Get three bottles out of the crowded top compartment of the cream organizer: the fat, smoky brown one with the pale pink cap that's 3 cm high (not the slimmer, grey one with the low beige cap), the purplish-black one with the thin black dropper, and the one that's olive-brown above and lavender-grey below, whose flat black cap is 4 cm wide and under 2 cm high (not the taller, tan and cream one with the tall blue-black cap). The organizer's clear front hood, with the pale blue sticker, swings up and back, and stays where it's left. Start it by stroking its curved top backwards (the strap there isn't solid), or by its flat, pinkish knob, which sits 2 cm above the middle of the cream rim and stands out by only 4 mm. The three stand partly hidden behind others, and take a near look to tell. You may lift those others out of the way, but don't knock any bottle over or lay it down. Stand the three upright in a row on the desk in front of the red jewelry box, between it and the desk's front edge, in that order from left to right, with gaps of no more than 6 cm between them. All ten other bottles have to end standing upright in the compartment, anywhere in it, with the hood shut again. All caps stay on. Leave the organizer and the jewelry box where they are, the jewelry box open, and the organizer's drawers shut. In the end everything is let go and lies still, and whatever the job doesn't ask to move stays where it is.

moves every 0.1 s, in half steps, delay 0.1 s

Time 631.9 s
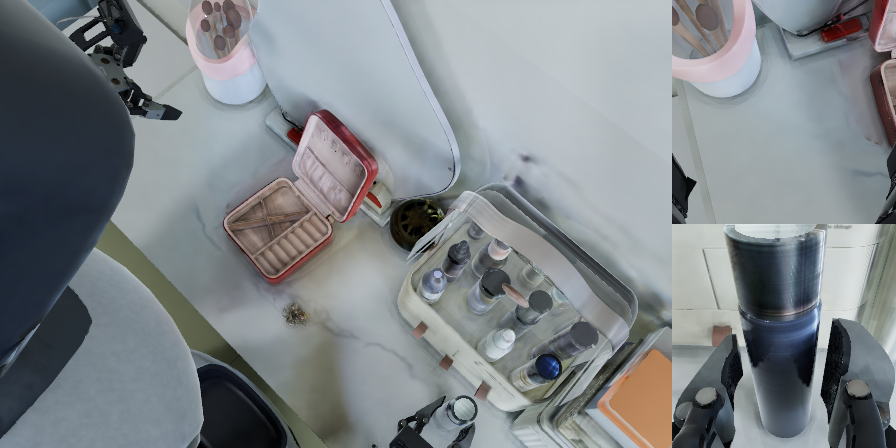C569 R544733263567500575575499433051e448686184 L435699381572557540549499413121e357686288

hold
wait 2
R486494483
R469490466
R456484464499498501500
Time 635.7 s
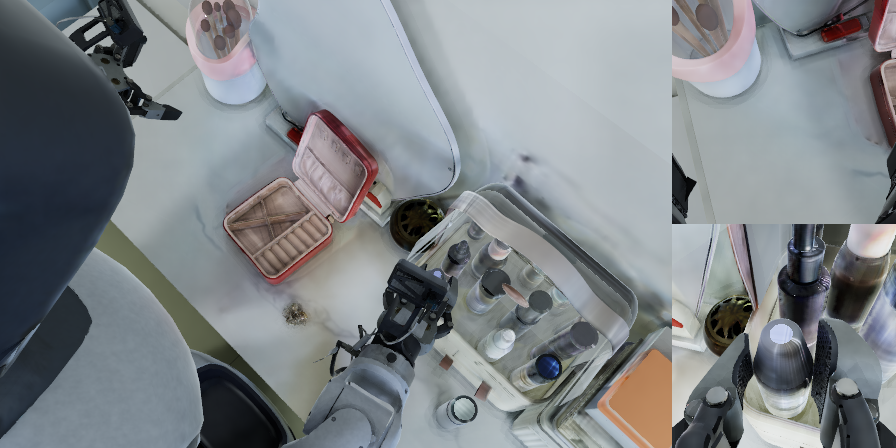C569 R535707307547526584587499451036e449693200 L435699381572557540549499413121e357686288

R500500500500500500491
R500500500500500500491
R500482500
R499462499
R499442499503498500490
R497434497
R494448486
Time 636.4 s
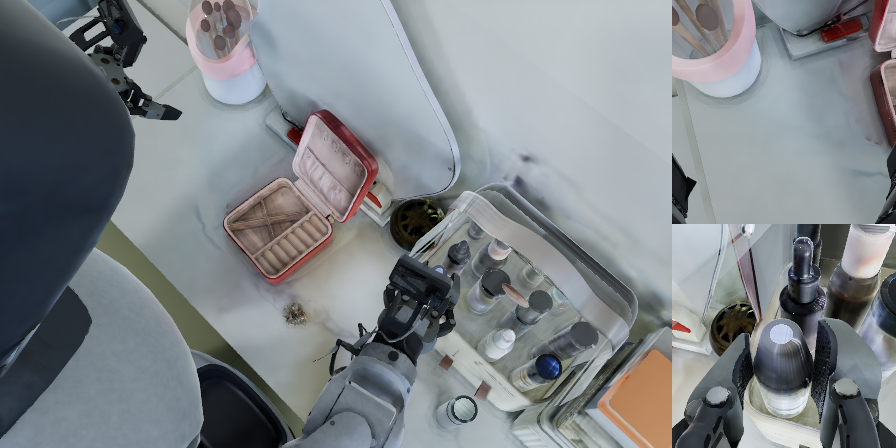C569 R535699307546527584588500452036e449692199 L435699381572557540549499413121e357686288

R487464479e494492475
R472486455e476474448
R462494436
R468506433500502500490
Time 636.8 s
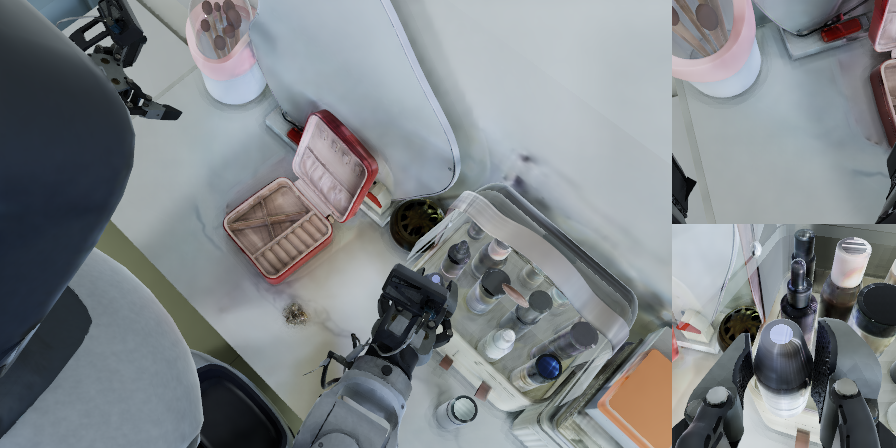C569 R530694298547525585588500452036e445688192 L435699381572557540549499413121e357686288

R476512439499504499490
R493528448497508500490
R509540452499512501490
R514570452499516501490
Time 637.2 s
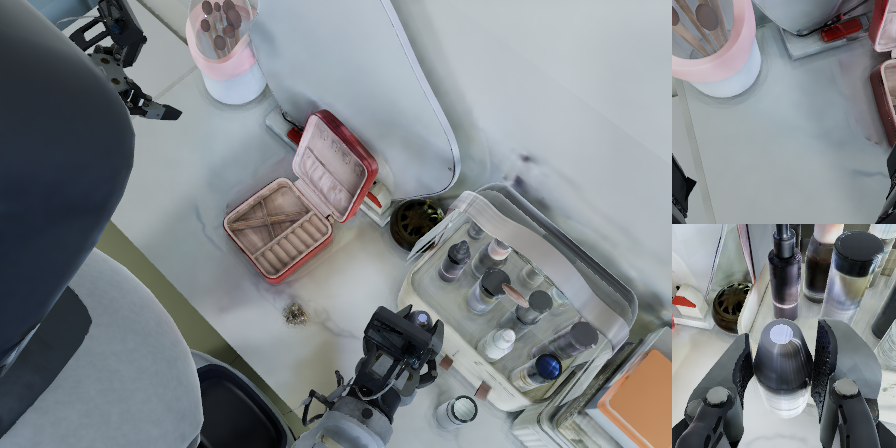C569 R529698288551525582585500447036e438681184 L435699381572557540549499413121e357686288

R516594451499518501490
R510614459499516501490
R507618468499514501490
R503608483499508501490
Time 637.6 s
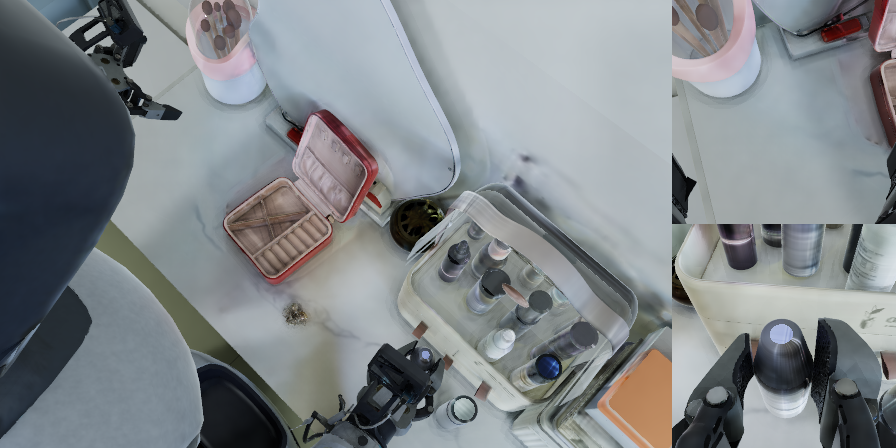C569 R531719280561525575578500437036e437679184 L435699381572557540549499413121e357686288

R500592494
R500566500
R503548500
R504522501
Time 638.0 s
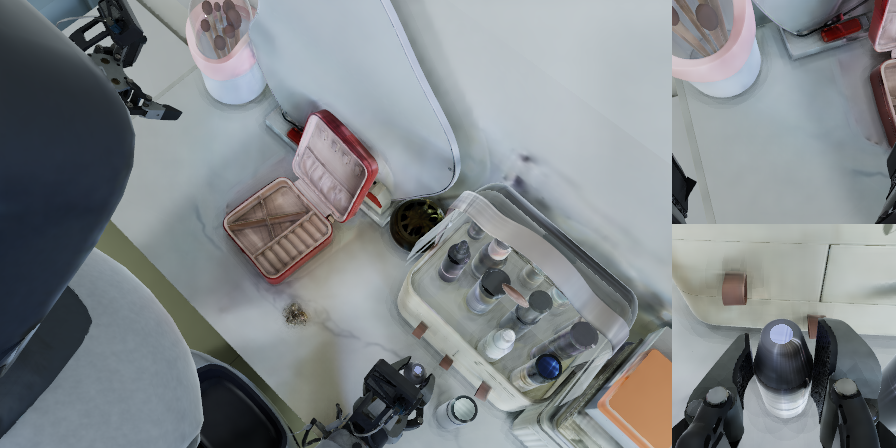C569 R531734279561526575577500436036e439682186 L435699381572557540549499413121e357686288

R503504500
hold
hold
R501500499500502500517
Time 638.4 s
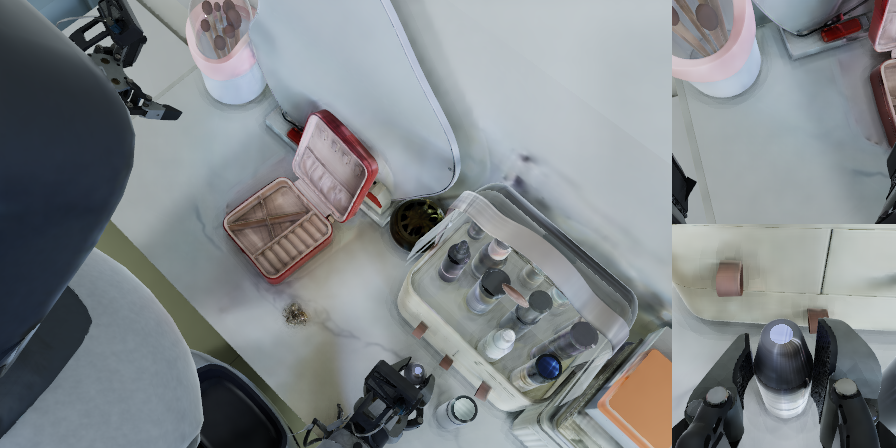C569 R531735279561526575577500436036e440683187 L435699381572557540549499413121e357686288

R501500499500502500517
R500498500500500500512
hold
hold
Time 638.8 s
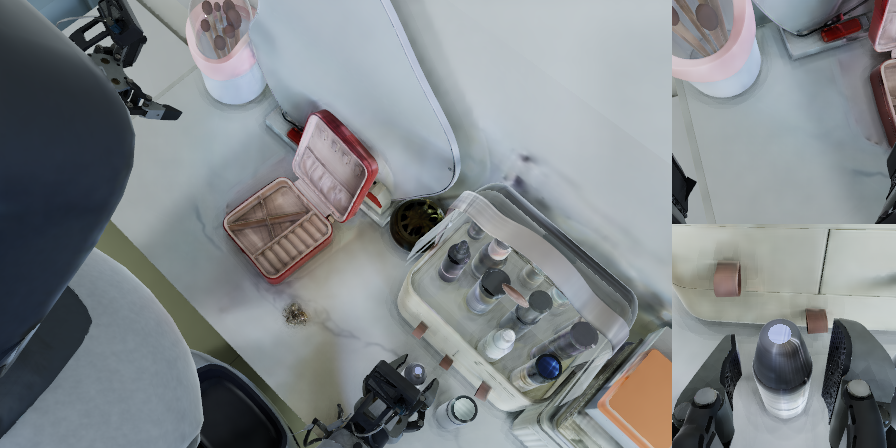C569 R531735279562526574577500436051e439683187 L435699381572557540549499413121e357686288

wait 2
R485496484
R469490466
R468484465
R475478472501502499500
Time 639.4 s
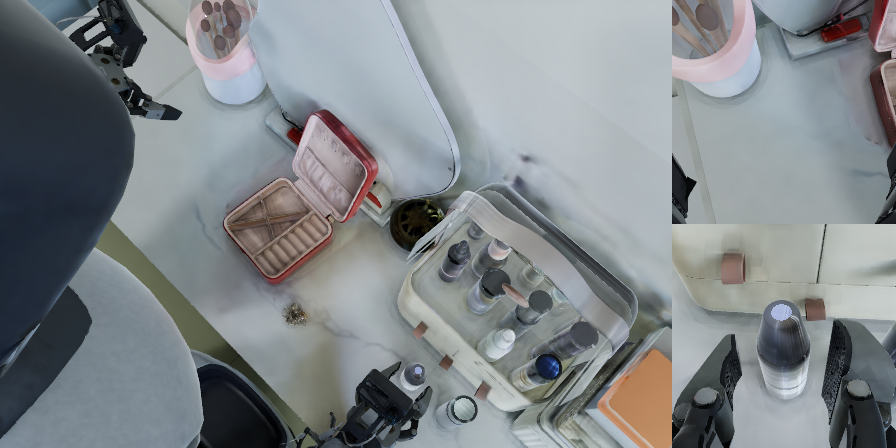C569 R527733274562526574577500436051e436679184 L435699381572557540549499413121e357686288

R487456490507504493500
R497444503511506492500
R511418523516508487500
R521402533517510486500
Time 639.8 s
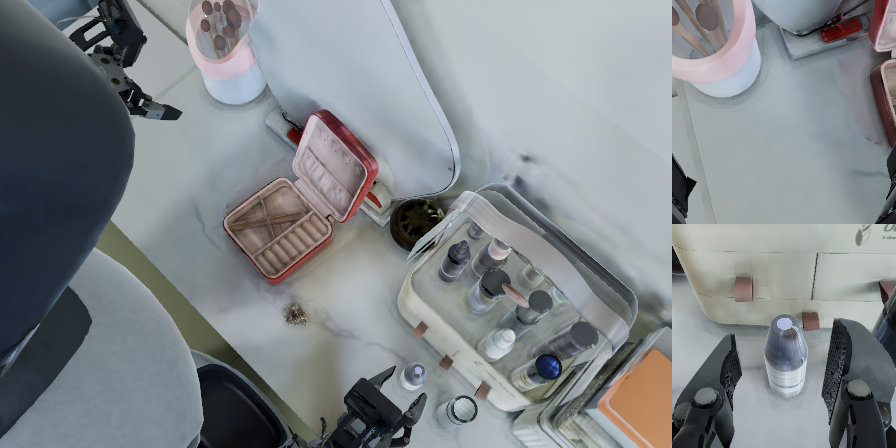C569 R526722274566517573574499433051e433676183 L435699381572557540549499413121e357686288

R531396545518510485500e506516514
R538404550516510485500e520528517
R537426551511506489500
R538444547509504492500
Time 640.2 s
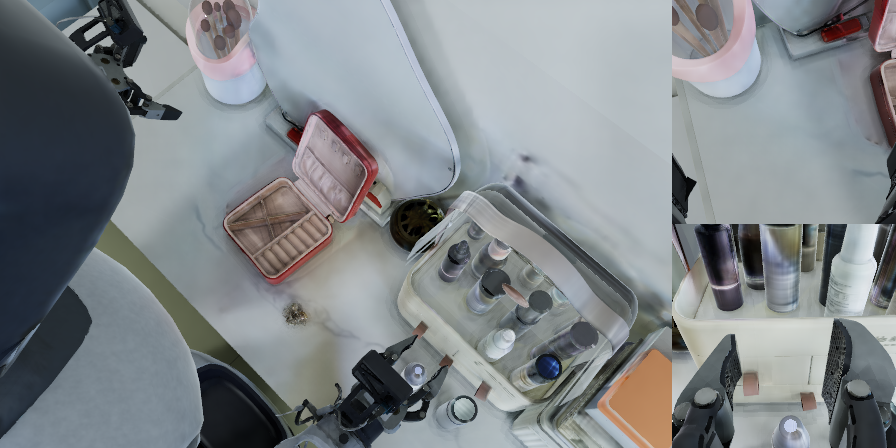C569 R532706281571505570570499429051e434678186 L435699381572557540549499413121e357686288

R538466541507502496500
R538482538e539538523
R523494523e531524509
R507496510
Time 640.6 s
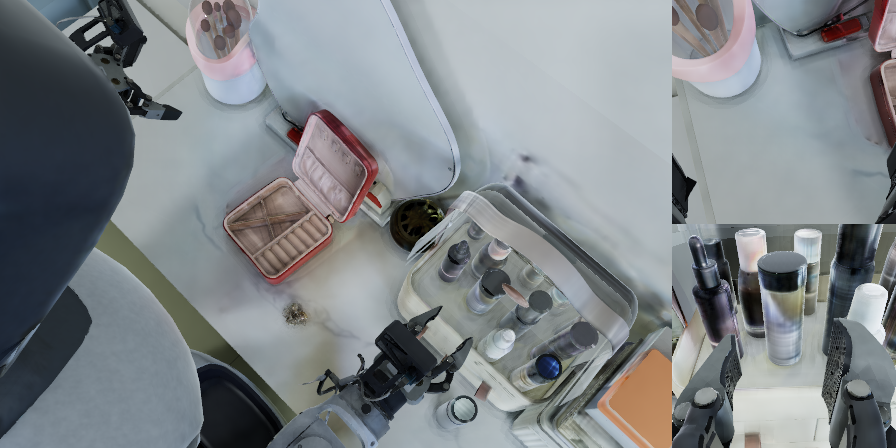C569 R540699289572500569569499428051e440685192 L435699381572557540549499413121e357686288

hold
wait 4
R520500520500500500495
R541500538500500500495
R555496550
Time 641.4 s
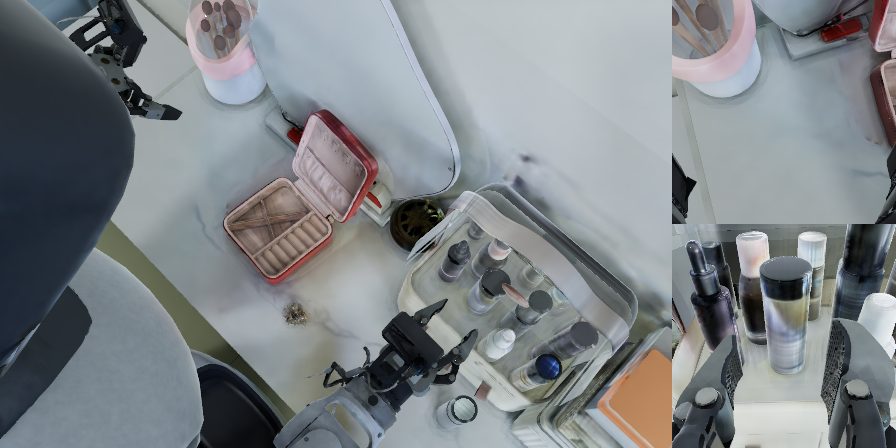C569 R543700293572501569569500428047e444688195 L435699381572557540549499413121e357686288

R559496554
R546494544
R535492533
R517496517e524510510
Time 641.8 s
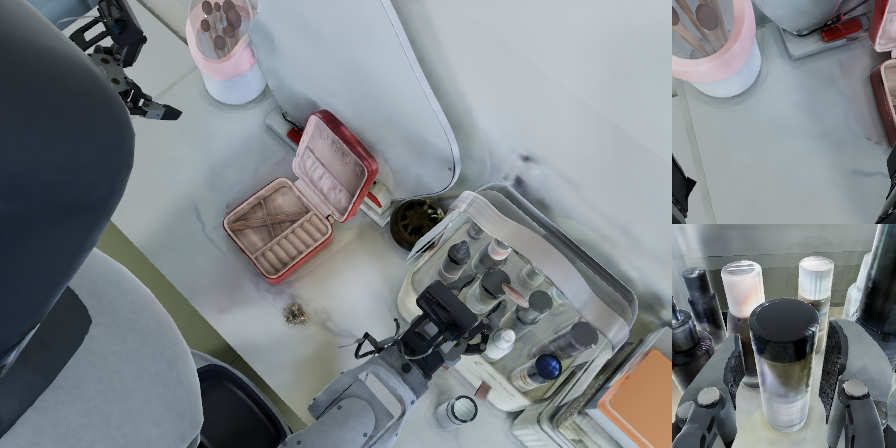C569 R553700302572500569569500428047e451694202 L435699381572557540549499413121e357686288

R507498507e513504499
hold
hold
hold
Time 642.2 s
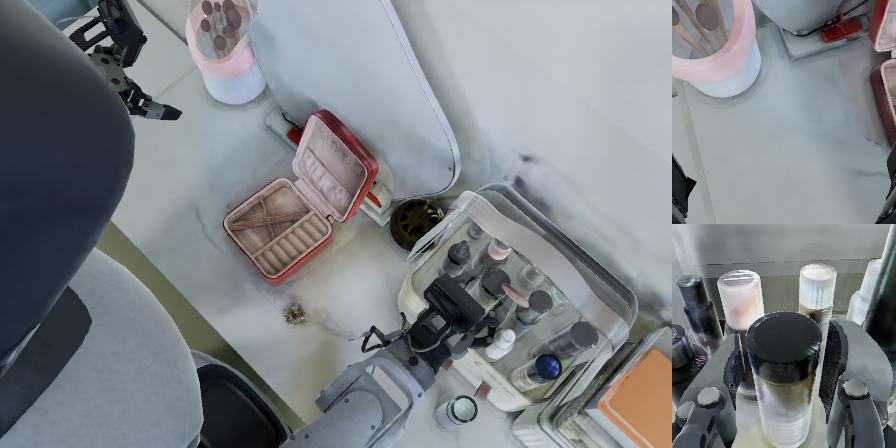C569 R554700303572500569569500428047e454695203 L435699381572557540549499413121e357686288

hold
R500500500500500500481
R500500500500500500481
R500500500500500500488
R500500500500500500488
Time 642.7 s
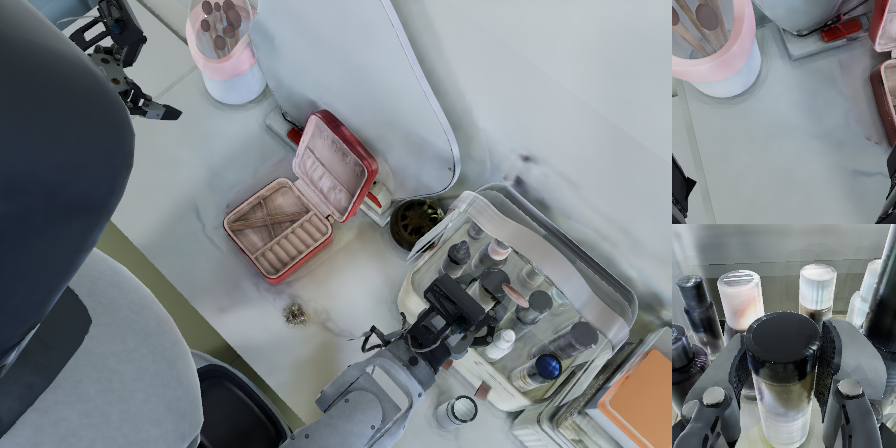C569 R554700303572500569569500428040e453695203 L435699381572557540549499413121e357686288

R500500500500500500488
R496484496
R492470491
R482454482
R470452473
R466454469
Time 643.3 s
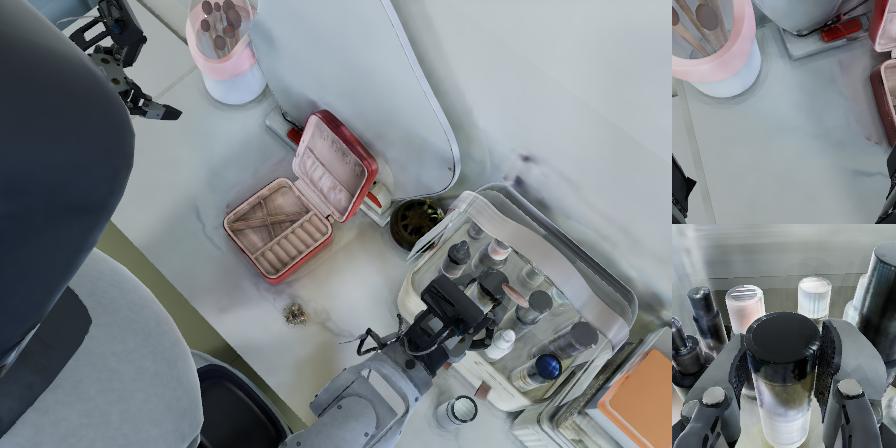C569 R550693300572500569569499428040e450693200 L435699381572557540549499413121e357686288

R465456467
R459468459
R452482452
R444496449
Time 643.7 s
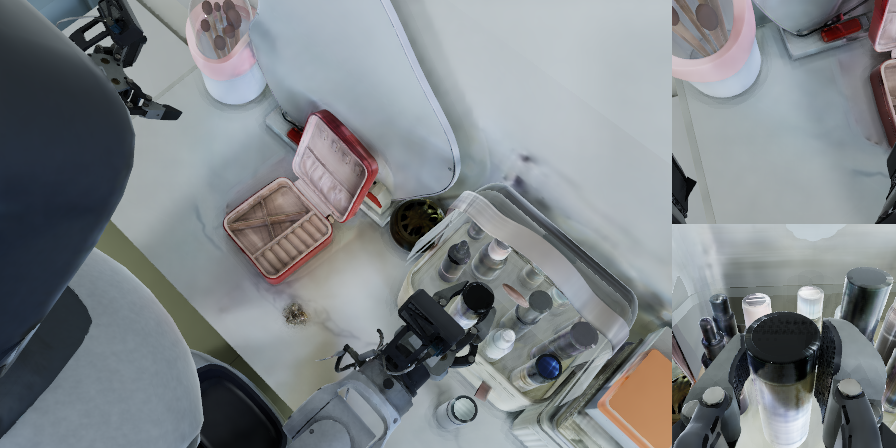C569 R543687293572500569569500428040e444688193 L435699381572557540549499413121e357686288

R437500450
R442508473499496499490
R451514496497492500490
R446530517500486500490
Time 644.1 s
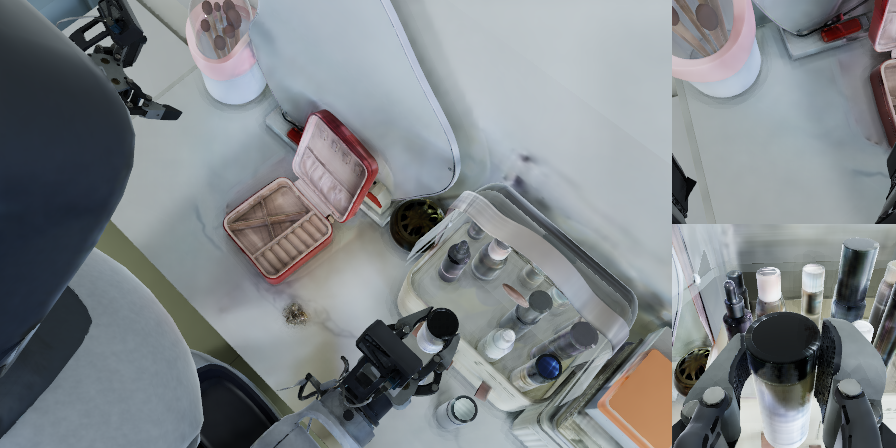C569 R531688286570500571571499430040e436679183 L435699381572557540549499413121e357686288

R436546529500482500490
R435576534499480501490
R439592532500478500490
R452606525500480500490
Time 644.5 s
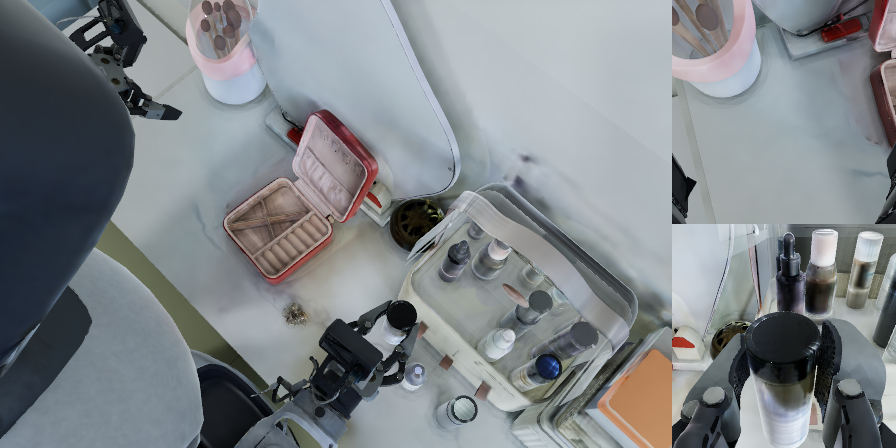C569 R518702292560500580580499440040e438679181 L435699381572557540549499413121e357686288

R465608518500482500490
R482598510499490499490
R496588504499496499490
R501564501
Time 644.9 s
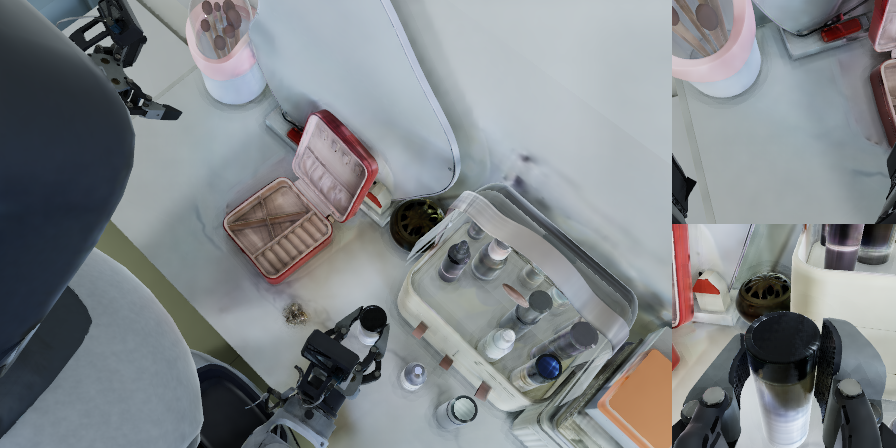C569 R513722295553500585585499447040e443683183 L435699381572557540549499413121e357686288

R503546500
R503520500
R503504500
hold
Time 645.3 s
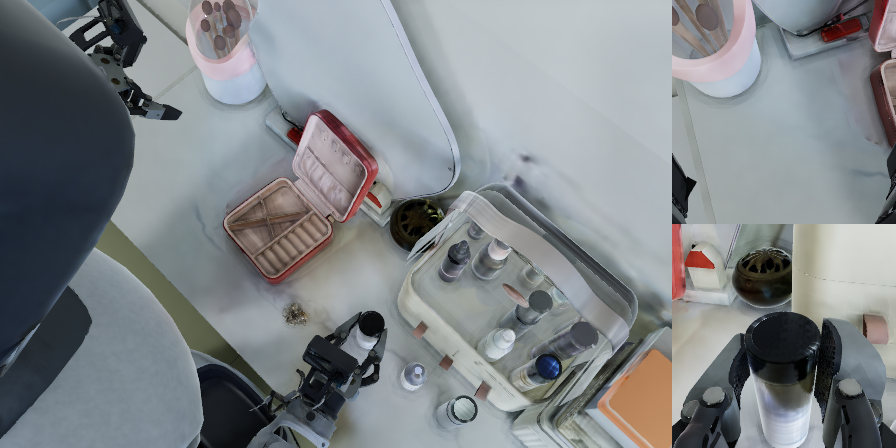C569 R513728295553500585585499447040e446686185 L435699381572557540549499413121e357686288

hold
R501500499500500500514
R500500500500500500513
R500500500500500500509
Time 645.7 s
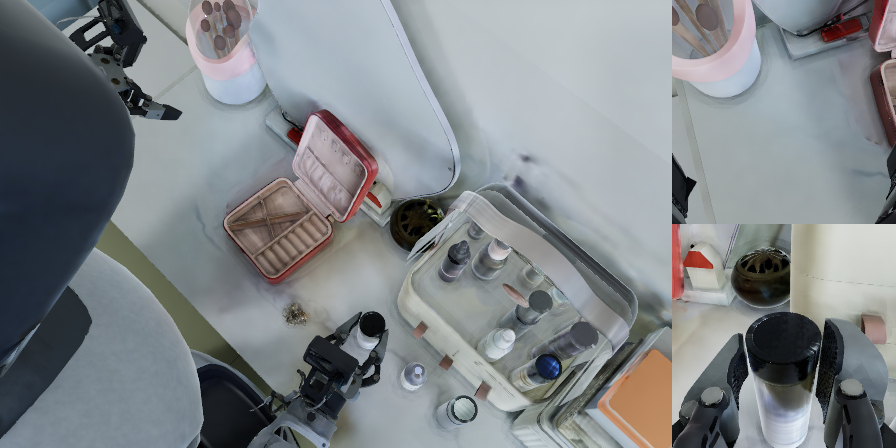C569 R514728295553500585585499447051e445686185 L435699381572557540549499413121e357686288

hold
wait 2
R489496483
R478490466
R475486460
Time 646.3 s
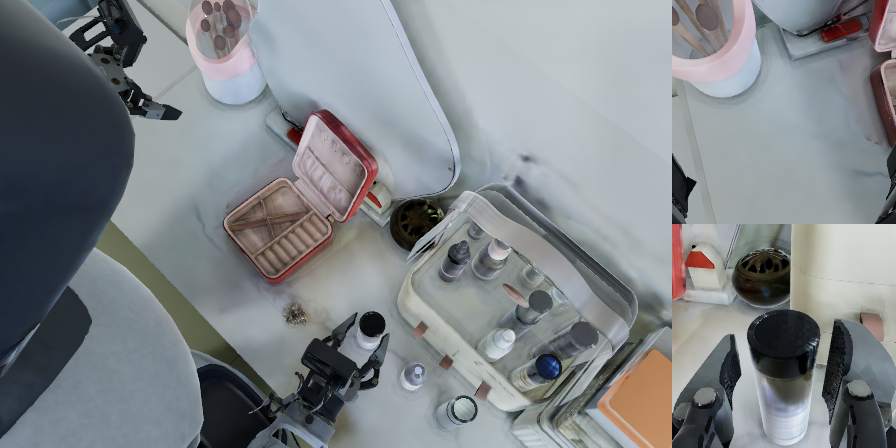C569 R511727292553500585585499447052e444684183 L435699381572557540549499413121e357686288

R480480463
R497466477
R510456490
R533438504
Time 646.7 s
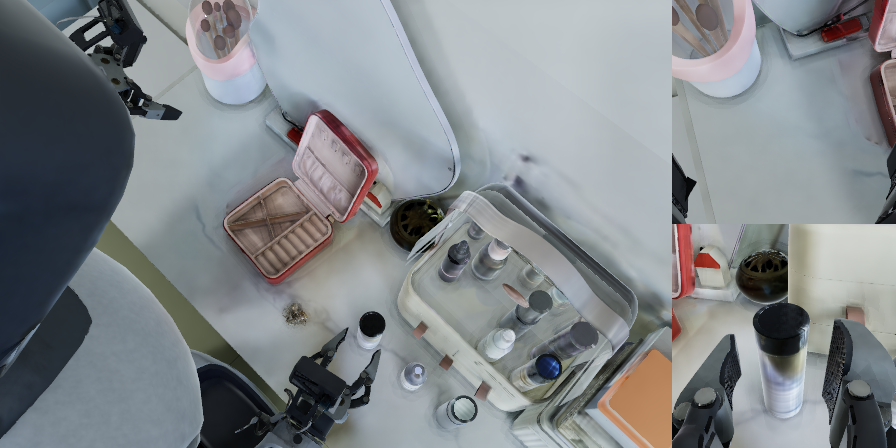C569 R510721287553500585585499447052e442680179 L435699381572557540549499413121e357686288

R549426513500502500500
R565426520501506499500
R569434527503508497500
R565452534503506497500
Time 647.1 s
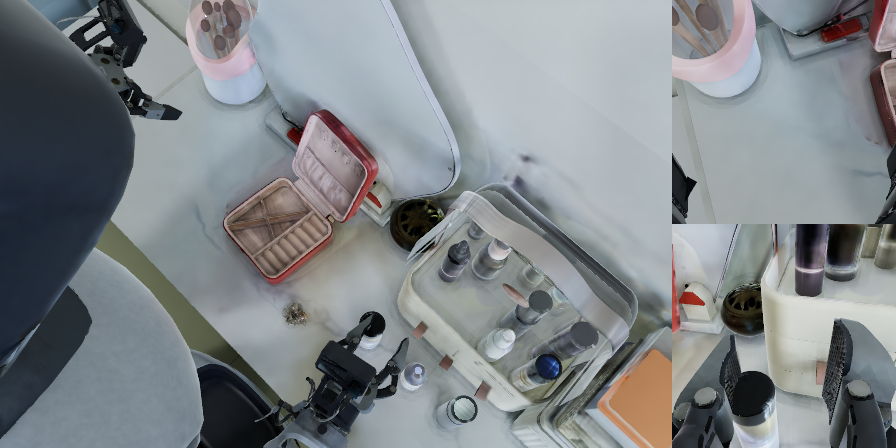C569 R522709291556501583583499444052e444681180 L435699381572557540549499413121e357686288

R556466540501504499500
R545480540
R535486538
R520496523
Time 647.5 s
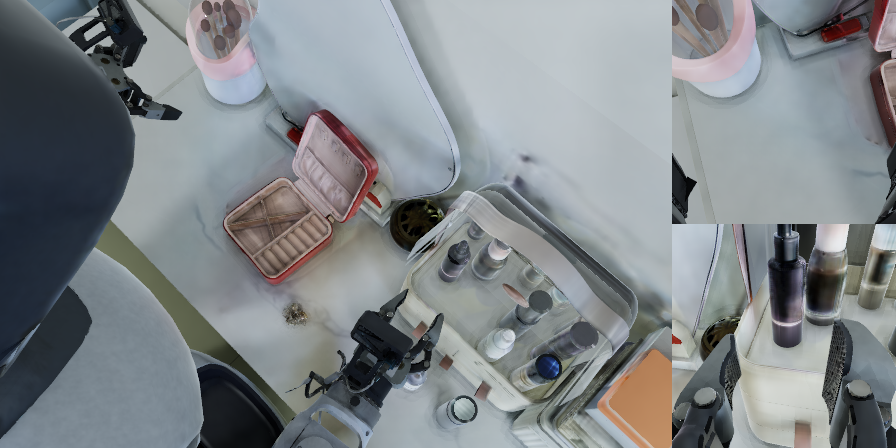C569 R531705298557501582582499443052e447687186 L435699381572557540549499413121e357686288

R507498507
hold
hold
R514502523501500501488
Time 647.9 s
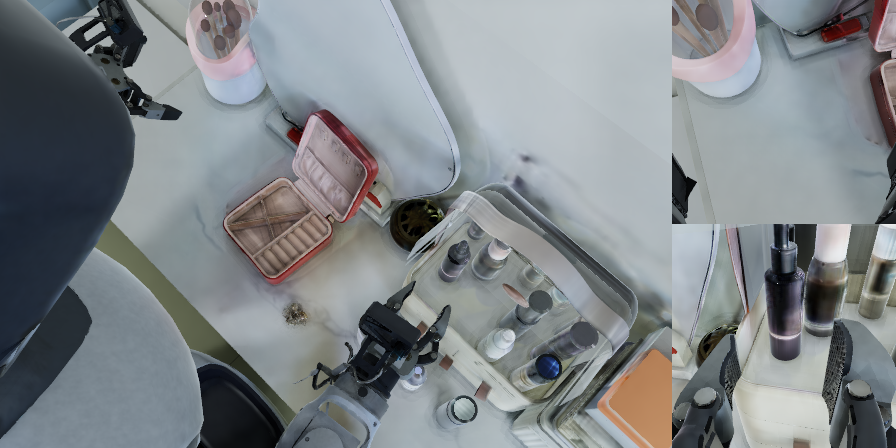C569 R532704299557500582582499443052e449689189 L435699381572557540549499413121e357686288

R531502545501502501488
R542496560501502499492
R546494564
R538494552
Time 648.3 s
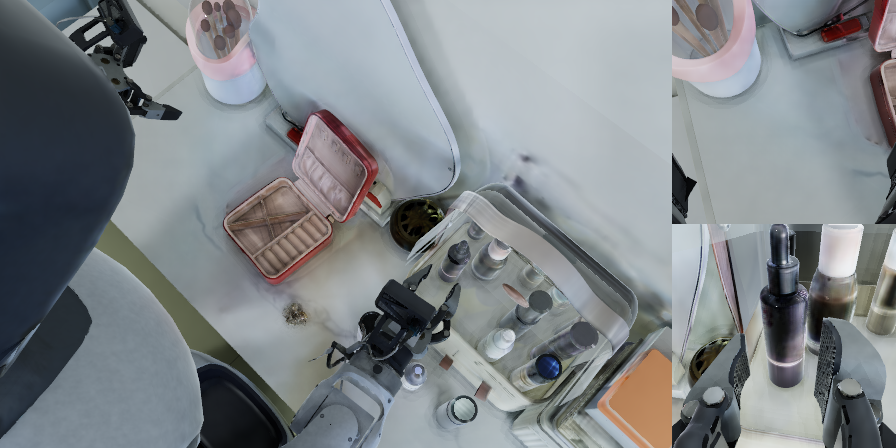C569 R539705309558500582582499442040e454693196 L435699381572557540549499413121e357686288

R528494540
R514498520
R504498507
hold
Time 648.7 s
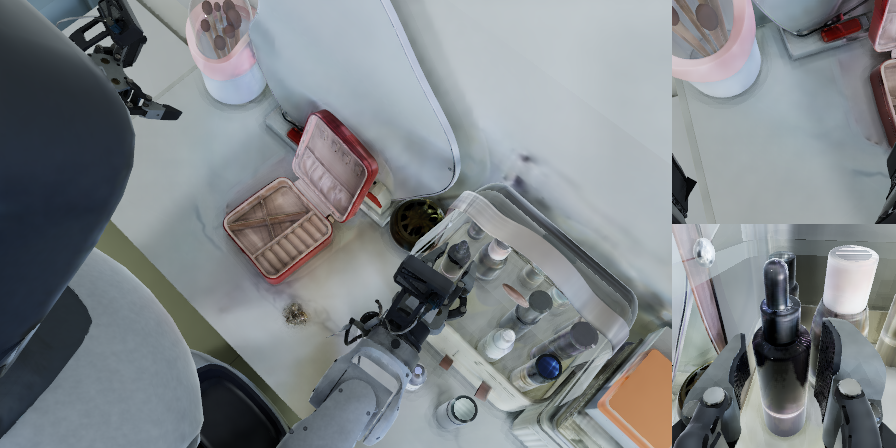C569 R543704314558499582582499442040e458696202 L435699381572557540549499413121e357686288

hold
R500500500500500500481
R500500500500500500481
R500500500500500500489
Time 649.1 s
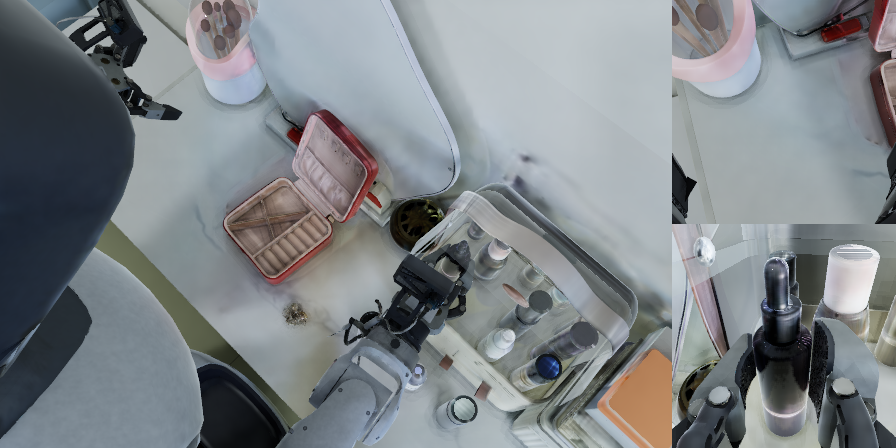C569 R543705314558500581581499442032e458696202 L435699381572557540549499413121e357686288

R500500500500500500490
R500500500500500500490
R500500500500500500490
R496484496
R493468490
R485454476
R478452463
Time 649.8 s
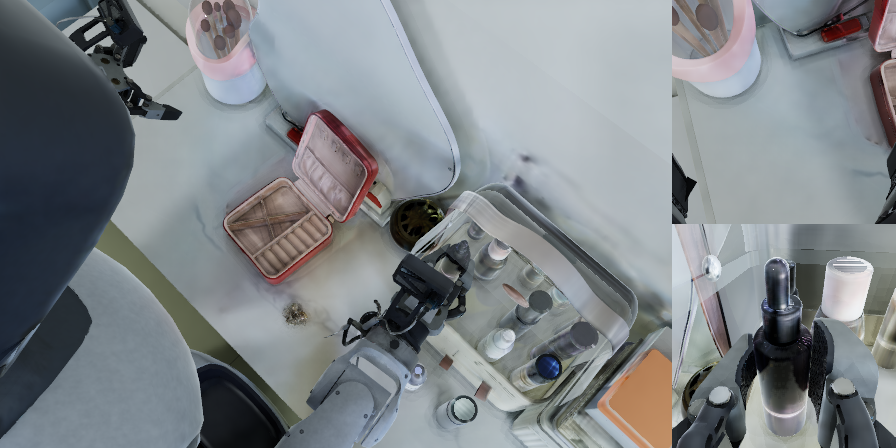C569 R541700312558500581581499442032e456695199 L435699381572557540549499413121e357686288

R472454457
R470456459
R462472448
R454486439
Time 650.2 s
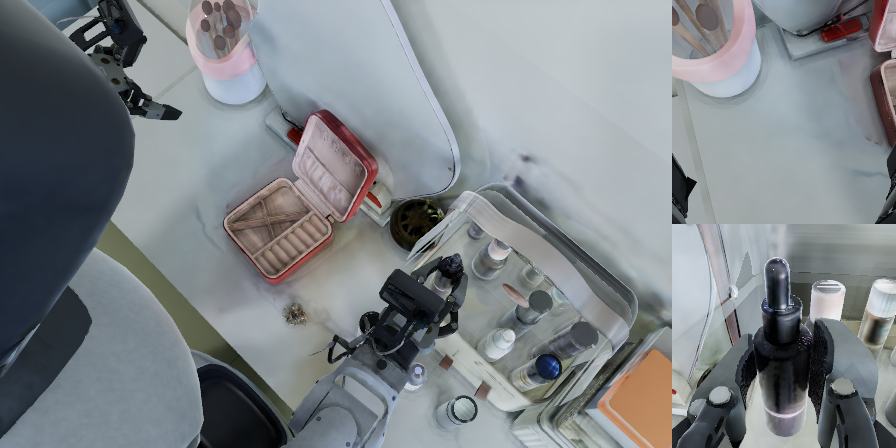C569 R536692303558499581581499442032e449690191 L435699381572557540549499413121e357686288

R447500443499496501490
R444504449
R439508481500494500490
R436514510500492500490
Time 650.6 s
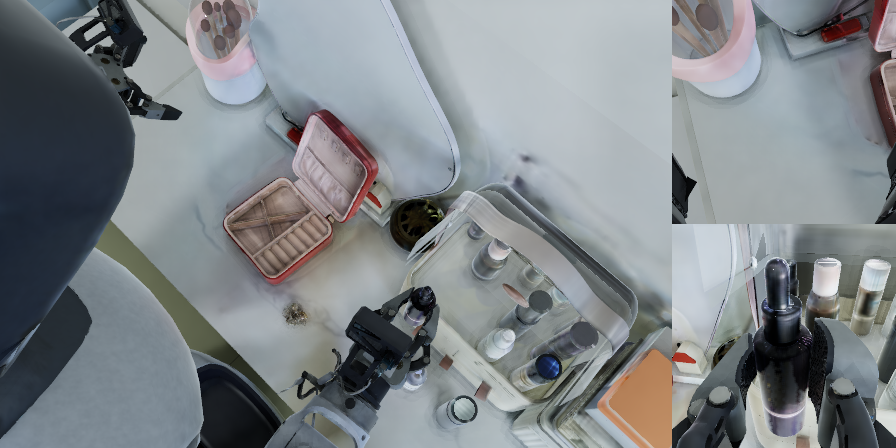C569 R525692294556500583583499444032e443682182 L435699381572557540549499413121e357686288

R423526534501488501490
R411542546501484501490
R411566552501480501490
R421582551500480500490
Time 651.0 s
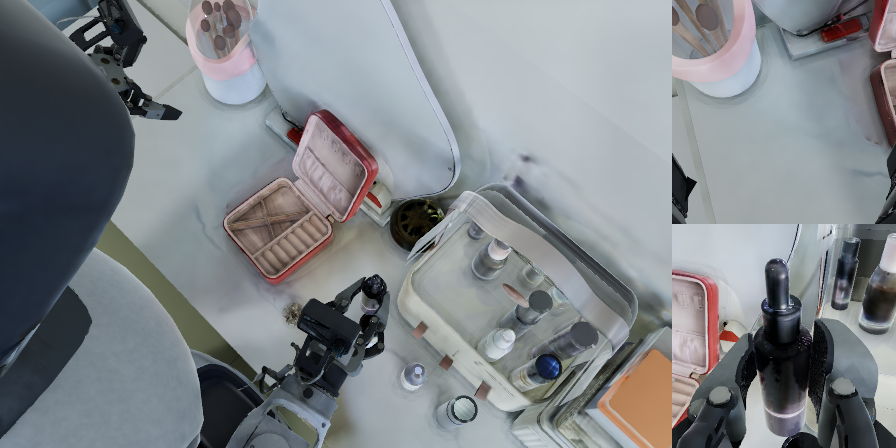C569 R508701302547500588588500453032e442682182 L435699381572557540549499413121e357686288

R440598542499480501490
R457606534500480500490
R480604520500488500490
R494596508e521528535
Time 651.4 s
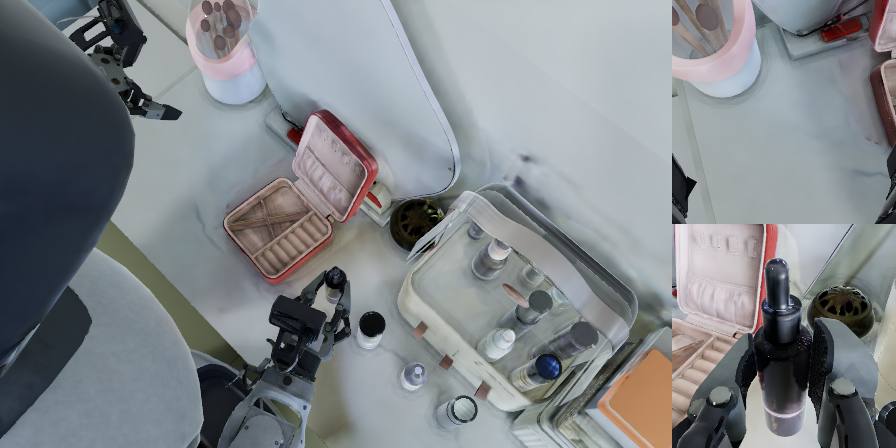C569 R499722309536500593593500464032e447687186 L435699381572557540549499413121e357686288

R501572504
R501552504
R503522503
R503506500
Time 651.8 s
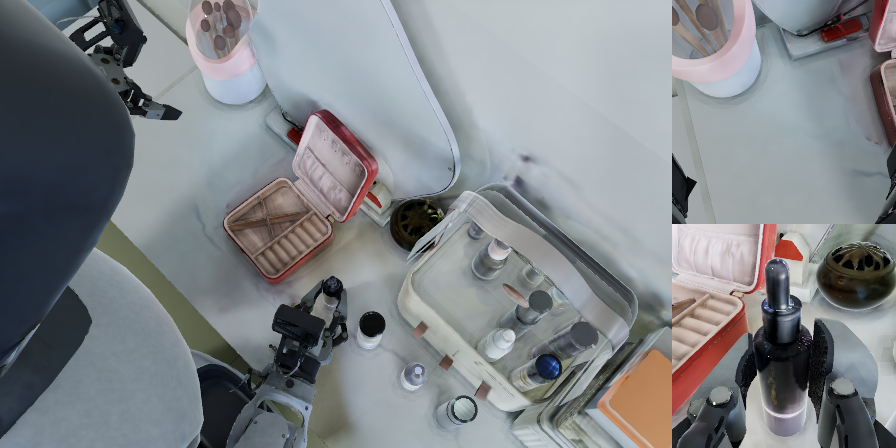C569 R498733310536500593593500464032e450690191 L435699381572557540549499413121e357686288

hold
hold
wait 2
R501500499500500500517
R501500499500500500517
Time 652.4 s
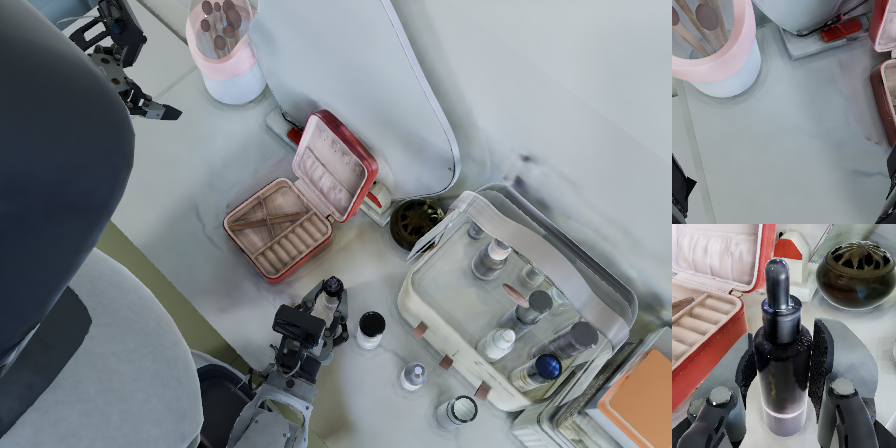C569 R499733310536500593593500464034e450690191 L435699381572557540549499413121e357686288

R501500499500500500513
hold
hold
hold
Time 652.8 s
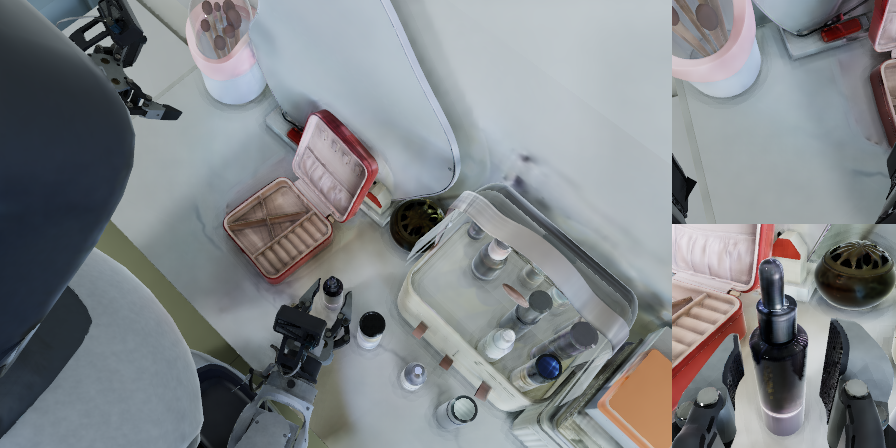C569 R499733310536500593593500464048e449689190 L435699381572557540549499413121e357686288

hold
R492494480
R483488458
R480478443
R483470438
R499452436500502500500
